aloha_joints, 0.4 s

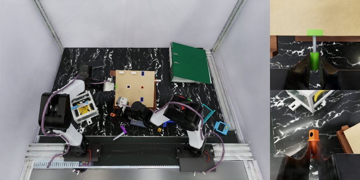R joints 61 113 41 53 -13 3, 194 129 52, 25 91 -32, 95 -30 -12, 11. L joints -5 94 55 -21 44 86, 367 180 97, 30 -72 -62, -89 3 -46, 15. Camera -178 10 968, 51 1 -86, 0 -100 -1
[-0.095, 1.648, 0.968, -0.374, 0.761, 1.507, 0.18, 1.062, 1.974, 0.721, 0.924, -0.225, 0.056, 0.13]

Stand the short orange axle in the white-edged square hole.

[-0.101, 1.647, 0.971, -0.370, 0.757, 1.500, 0.00, 1.011, 1.875, 0.800, 0.673, -0.239, 0.128, 0.00]
